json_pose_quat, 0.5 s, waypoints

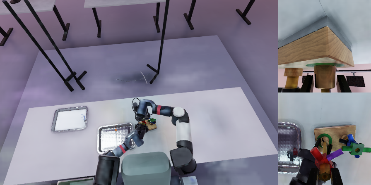R 388 -24 212, 3 -1 -100, 12 -99 2, 17. L 383 -26 71, 65 -28 -71, 39 92 -1, 33. Camera -94 23 1422, 53 -3 -85, -9 -100 -2
{"right": {"position": [0.388, -0.024, 0.212], "rotation": [0.008, 0.998, 0.061, 0.014], "gripper": 0.017}, "left": {"position": [0.383, -0.026, 0.071], "rotation": [0.376, 0.182, 0.905, -0.078], "gripper": 0.033}}

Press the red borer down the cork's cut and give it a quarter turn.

{"right": {"position": [0.387, -0.025, 0.212], "rotation": [0.008, 0.964, -0.266, 0.012], "gripper": 0.000}, "left": {"rotation": [0.375, 0.181, 0.906, -0.078], "gripper": 0.000}}
